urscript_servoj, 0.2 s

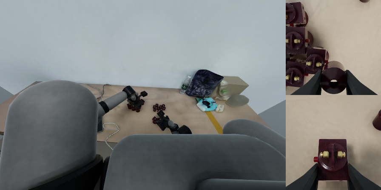R joints 31 36 -16 -126 -6 27 -24, 395 -62 42, 53 55 -65, 72 -70 -1, 33. L joints -24 34 -44 -104 16 63 -24, 496 89 115, 20 -28 -94, -80 -60 0, 28. Torso joints 708. Base. Camera 62 60 702, 69 0 -72, 0 -100 0
servoj([0.5450, 0.6248, -0.2786, -2.1942, -0.1068, 0.4724, -0.4240]) # right
rq_move(161) # right
servoj([-0.4186, 0.6020, -0.7664, -1.8129, 0.2735, 1.1077, -0.4123]) # left
rq_move(176) # left
set_torso([0.708])
set_base([0.000, 0.000, 0.0000])

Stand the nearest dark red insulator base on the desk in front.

servoj([0.5450, 0.6190, -0.2810, -2.1867, -0.1073, 0.4708, -0.4215]) # right
rq_move(118) # right
rq_move(194) # left
set_base([0.000, 0.000, 0.0004])
